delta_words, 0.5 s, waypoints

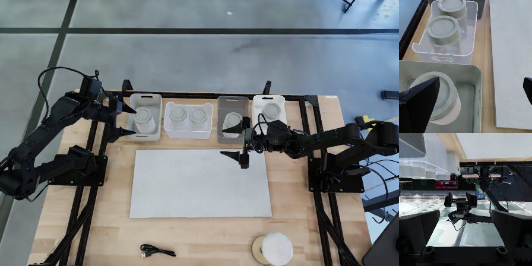R 88 850 371, -97 19 11, -12 0 -99, 80. L -243 842 448, 77 63 7, 7 3 -100, 80. Camera 1019, 0 90 43, 100 0 0

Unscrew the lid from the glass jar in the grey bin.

R left 136 down 9 away 1 ccw 14 tipright 7 L left 26 down 7 away 65 tipnear 4 ccw 4 tipleft 20
